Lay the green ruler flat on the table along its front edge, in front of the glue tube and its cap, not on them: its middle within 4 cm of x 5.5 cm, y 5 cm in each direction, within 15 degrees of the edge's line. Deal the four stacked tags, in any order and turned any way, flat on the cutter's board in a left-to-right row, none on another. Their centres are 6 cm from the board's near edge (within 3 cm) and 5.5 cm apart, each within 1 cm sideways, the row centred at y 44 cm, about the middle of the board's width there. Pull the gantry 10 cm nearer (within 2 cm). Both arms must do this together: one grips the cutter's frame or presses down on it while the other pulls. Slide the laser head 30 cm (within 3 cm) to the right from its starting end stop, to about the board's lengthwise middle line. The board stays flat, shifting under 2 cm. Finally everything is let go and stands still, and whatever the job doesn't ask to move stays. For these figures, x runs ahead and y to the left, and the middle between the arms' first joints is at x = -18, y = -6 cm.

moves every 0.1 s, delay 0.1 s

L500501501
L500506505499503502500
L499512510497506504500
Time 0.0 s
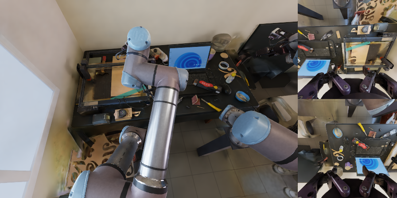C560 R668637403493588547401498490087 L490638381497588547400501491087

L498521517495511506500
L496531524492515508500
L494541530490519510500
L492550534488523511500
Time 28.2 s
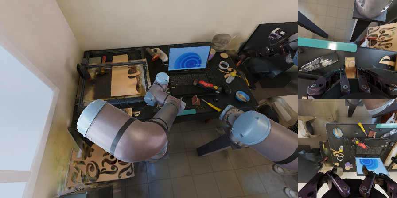C560 R668637403493588547401498490087 L520725367500600500403500475033

L501480501
L501483501
L501481501
L501480501
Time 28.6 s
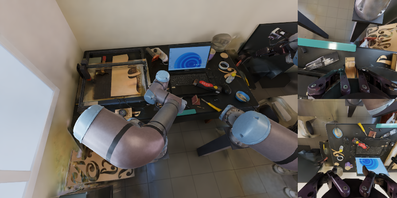C560 R668637403493588547401498490087 L521721367500600500403500475033

L501483500
L501483500
L501483500
L501487501
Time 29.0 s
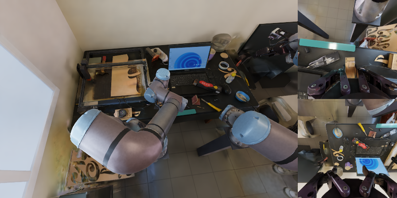C560 R668637403493588547401498490087 L521717367500600500403500475033

L501491501
L500494501
L500497501
hold
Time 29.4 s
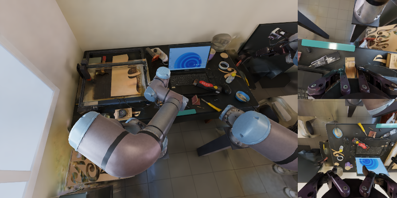C560 R668637403493588547401498490087 L521714367500600500403500475033

hold
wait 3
L498499503
L493497514500501500490
L484493529500502500490
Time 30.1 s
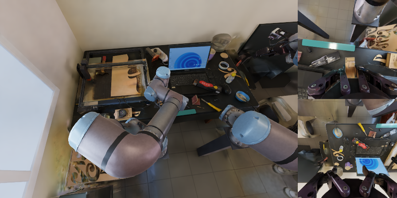C560 R668637403493588547401498490087 L520714368500600500403500475033

L471491547500504500490
L455490563500505500490
L437492576500507500490
L419496582500507500490
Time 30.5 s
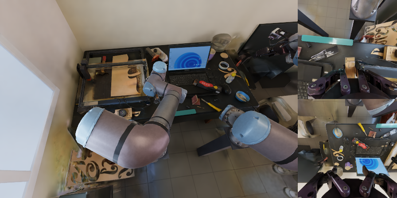C560 R668637403493588547401498490087 L515712378500600500403500477033

L403502583500508500490
L420504562500506500490
L414508556500506500490
L414512547500505500490
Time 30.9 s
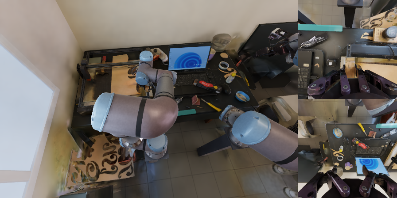C560 R668637403493588547401498490087 L495711397500600500401500483033

L417513540500505500490
L430512531500504500490
L451509520
L470506511
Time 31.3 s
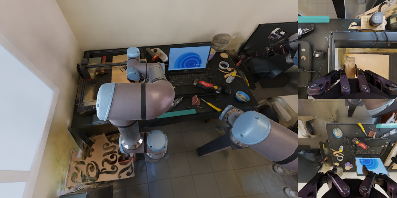C560 R668637403493588547401498490087 L476713407500600500401501487033

L484504505
L492503502
L497502501
hold
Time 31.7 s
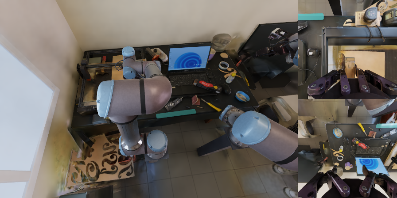C560 R668637403493588547401498490087 L470715409501600500401501488033

L502500500
L503499499
L503499499
L503499499
L502499499
hold
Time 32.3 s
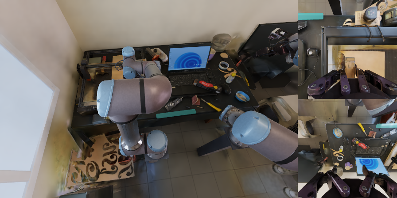C560 R668637403493588547401498490087 L470715409500600500401500488033

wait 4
L500506500
L500512500
L500518500
L500523500
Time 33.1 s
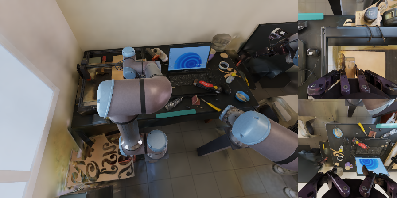C560 R668637403493588547401498490087 L471715409500600500401500488033

L500525500
L500526500
L500526500
L500523500
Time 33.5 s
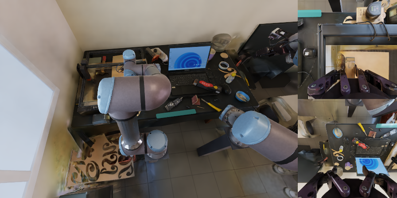C560 R668637403493588547401498490087 L471721409500600500401500488033

L500523501
L500523501
L500524501
L500523500
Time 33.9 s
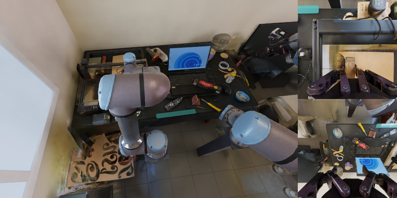C560 R668637403493588547401498490087 L471726409500600500401500488033

L500521500
L500518500
L500513500
L500509500
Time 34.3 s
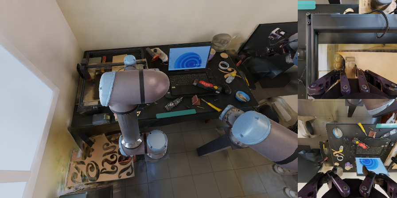C560 R668637403493588547401498490087 L471731409500600500401500488033

L500504500500500500514
L500501500500500500511
L500500500500500500511
L500499500500500500511
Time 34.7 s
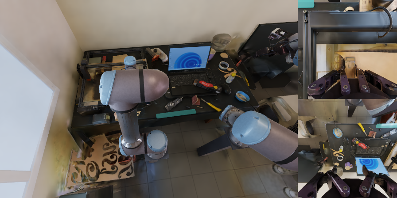C560 R668637403493588547401498490087 L471733409500600500401500488033

L500499500500500500510
hold
hold
hold
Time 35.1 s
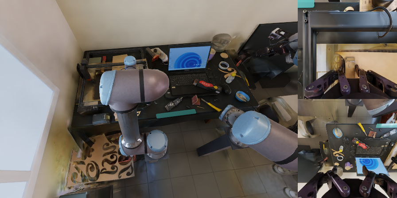C560 R668637403493588547401498490087 L471733409500600500401500488044

L500499500500500500460
L500499501500500500460
L500499501500500500460
hold
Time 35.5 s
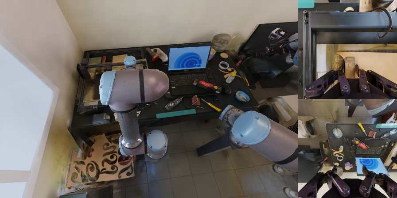C560 R668637403493588547401498490087 L471733409500600500401500488038

L500500501500500500467
L500500501500500500467
L500500500500500500467
hold
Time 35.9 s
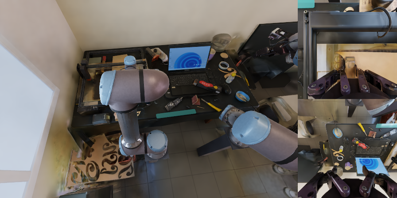C560 R668637403493588547401498490087 L471732409500600500401500488033

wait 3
L499498499
L499495499
L494494499
L489492499
L483494499
L480496498
L477498498
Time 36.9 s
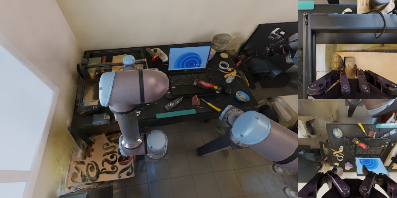C560 R668637403493588547401498490087 L469731408500600500401500488033

L476499497
L475501497
L478501497
L479504498
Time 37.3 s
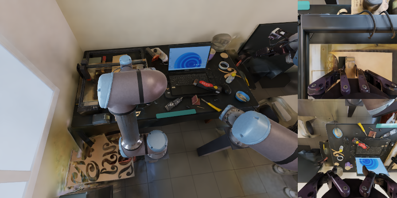C560 R668637403493588547401498490087 L463730408500600500401500488033

L479506498
L483508498
L488509499
L492507500
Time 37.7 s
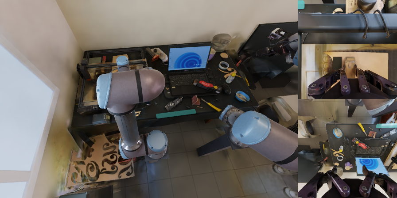C560 R668637403493588547401498490087 L458732407500600500401500488033

L496505500
L498502500500500501514
L499499500500500501511
L499499500500500500511
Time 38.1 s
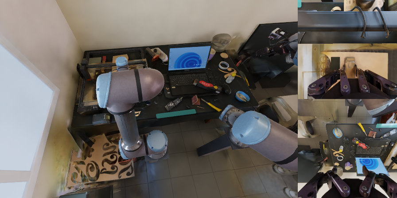C560 R668637403493588547401498490087 L457733407500600500401500488033

L500499500500500500511
L500499500500500500510
hold
hold
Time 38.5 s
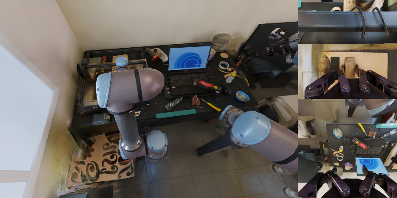C560 R668637403493588547401498490087 L457733407500600500401500488044

hold
L500499501500500500460
L500499500500500500460
L500499500500500500460
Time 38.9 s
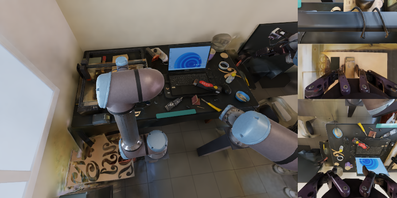C560 R668637403493588547401498490087 L457733407500600500401500488044

hold
L500500500500500500467
L500500500500500500468
L500501500500500500468
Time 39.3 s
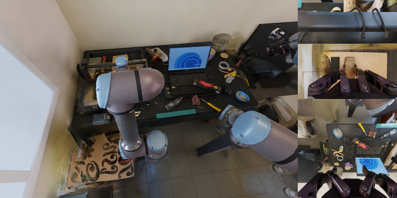C560 R668637403493588547401498490087 L457732407500600500401500488032

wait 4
L500498500
L499495499
L494494499
L489492498
L484493498
L480495498
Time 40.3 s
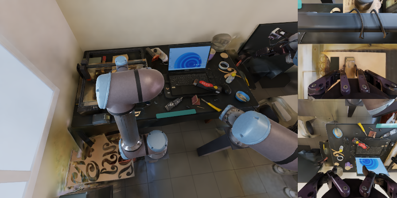C560 R668637403493588547401498490087 L456731407500600500401500488033

L478497497
L476499497
L475501497
L478501497
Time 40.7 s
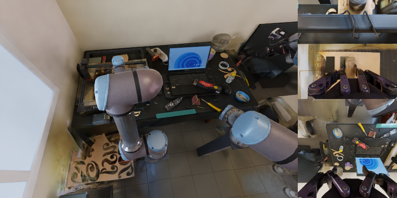C560 R668637403493588547401498490087 L451730406500600500401500488033

L479503497
L479506497
L484508497
L488509498
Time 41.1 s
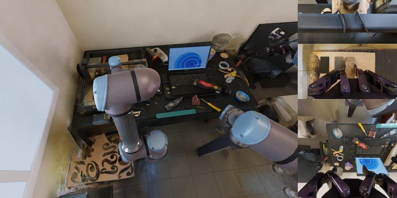C560 R668637403493588547401498490087 L446731406500600500401500488033

L492507499
L496505500
L498501500500500500514
L499498500500500500511
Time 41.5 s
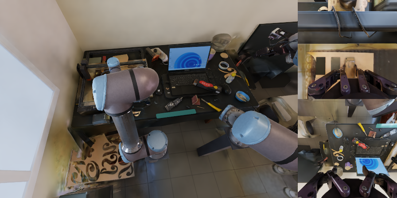C560 R668637403493588547401498490087 L444733405500600500401500488033

L499498500500500500511
L499498500500500500511
L500498500500500500511
hold
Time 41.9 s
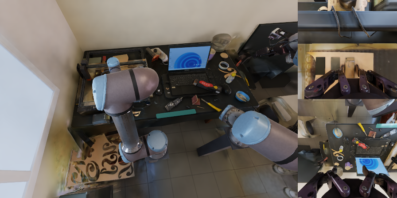C560 R668637403493588547401498490087 L443733405500600500401500488044

hold
hold
L500499500500500500460
L500499500500500500460
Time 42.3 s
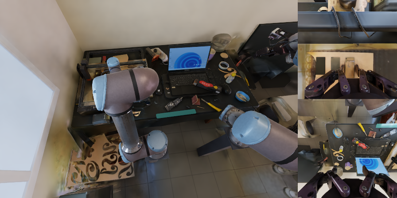C560 R668637403493588547401498490087 L443733405500600500401500488044

L500500500500500500460
hold
L500500500500500500467
L500500500500500500468
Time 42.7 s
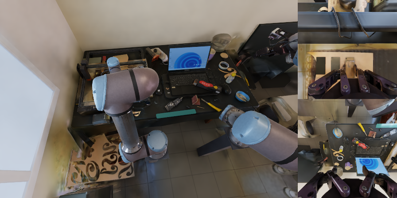C560 R668637403493588547401498490087 L443732405500600500401500488032

L500500500500500500468
L500500500500500500468
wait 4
L499498500
L499495500
L494493499
L489493499
L484495498
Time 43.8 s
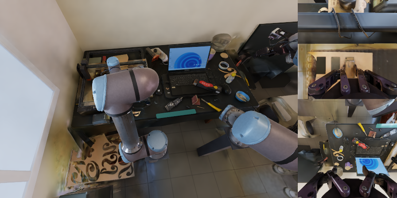C560 R668637403493588547401498490087 L443732405500600500401500488032

L480497497
L477499497
L476501496
L475502496
